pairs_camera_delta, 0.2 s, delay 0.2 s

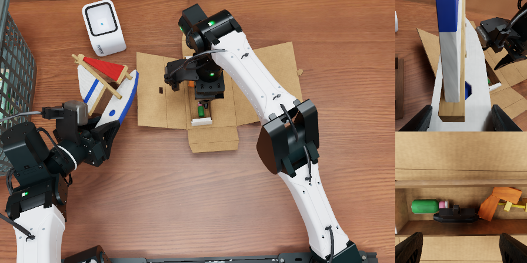R 18 -107 919, -8 33 94, -9 -94 33, 62. L -190 -15 767, 51 -58 64, 85 21 -48, 44. Camera 901, 0 -32 -95

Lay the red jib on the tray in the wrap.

R: position x=-38 y=+4 z=-101 rotation rx=+3.6 ry=-18.5 rz=+16.2 grip=-5 | L: position x=+0 y=+0 z=+0 grip=-15
